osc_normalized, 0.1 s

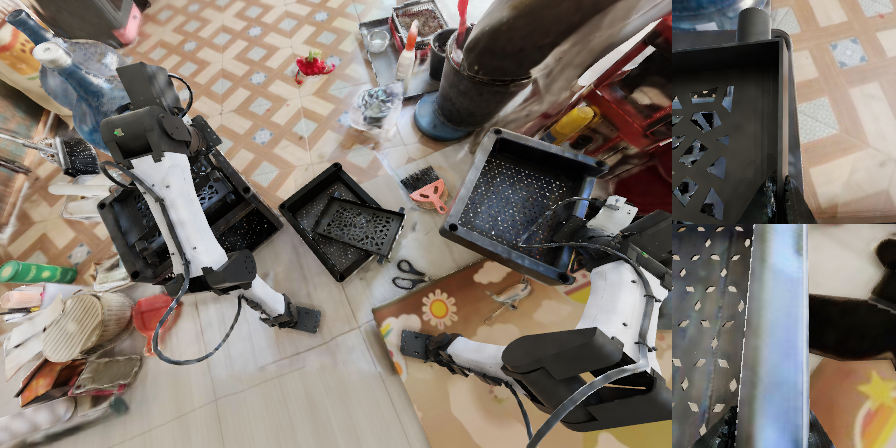R 380 -493 181, 66 -22 -72, -32 -95 0, 30. L 371 449 371, 45 48 -75, 75 -66 3, 6. Camera 89 16 777, 31 15 -94, 19 -98 -10

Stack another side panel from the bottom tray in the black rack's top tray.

[0.000, 0.000, 0.000, 0.000, 0.000, 0.000, 1.00, 0.001, 0.005, -0.014, -0.006, 0.007, -0.002, 1.00]
